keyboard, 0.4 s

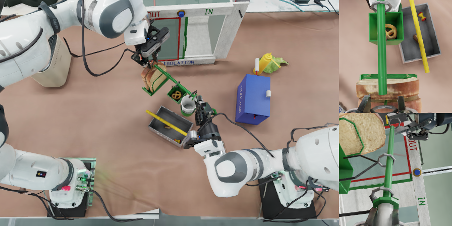R 105 728 308, -20 5 98, 17 -98 8, 18. L -82 704 463, 17 97 -14, -67 1 -74, 32. Camera 1037, -1 94 33, 100 1 0

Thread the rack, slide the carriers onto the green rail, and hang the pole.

R> x18 L> d2 f1 s2 x32
